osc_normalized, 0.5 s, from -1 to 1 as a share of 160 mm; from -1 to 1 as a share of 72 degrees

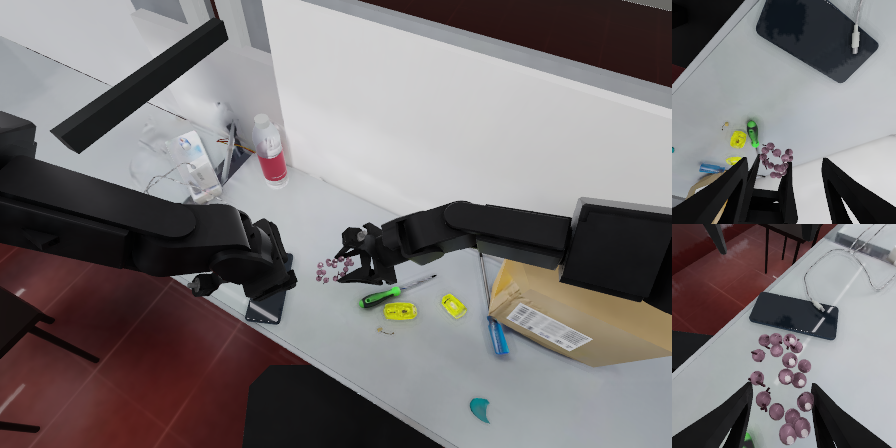R 425 8 119, -8 77 -63, 99 11 1, 44. L 400 110 176, 12 -30 -95, 92 39 0, 58. Base. Camera 217 26 655, 49 -1 -87, -1 -100 1

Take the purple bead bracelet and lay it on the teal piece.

[-0.524, -0.590, -0.124, -0.007, 0.000, -0.239, 1.00, 0.004, 0.184, 0.013, 0.009, -0.010, 0.008, -0.17, 0.000, 0.000, 0.002]
